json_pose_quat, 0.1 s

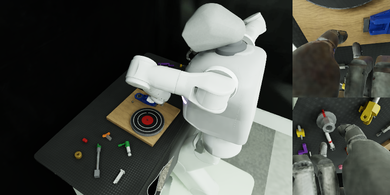R 307 -524 105, -5 22 -98, -99 11 7, 37, tips -45 -74 198, -41 -117 197, -21 -77 97, -3 -80 91, 17 -87 79. L 315 -28 83, 10 4 -99, 55 -84 2, 19, tips -42 87 193, -41 112 193, -20 80 101, 0 82 92, 19 85 84. Camera -75 837 1086, 35 -61 -71, -86 -51 1
{"right": {"position": [0.307, -0.524, 0.105], "rotation": [0.054, -0.659, 0.744, 0.097], "gripper": 0.037, "thumb": [-0.045, -0.074, 0.198], "index": [-0.041, -0.117, 0.197], "middle": [-0.021, -0.077, 0.097], "ring": [-0.003, -0.080, 0.091], "little": [0.017, -0.087, 0.079]}, "left": {"position": [0.315, -0.028, 0.083], "rotation": [0.004, -0.957, -0.286, -0.055], "gripper": 0.019, "thumb": [-0.042, 0.087, 0.193], "index": [-0.041, 0.112, 0.193], "middle": [-0.020, 0.080, 0.101], "ring": [0.000, 0.082, 0.092], "little": [0.019, 0.085, 0.084]}}

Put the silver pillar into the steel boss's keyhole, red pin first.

{"right": {"position": [0.315, -0.513, 0.100], "rotation": [0.023, -0.706, 0.706, 0.039], "gripper": 0.039}, "left": {"thumb": [-0.042, 0.086, 0.193]}}
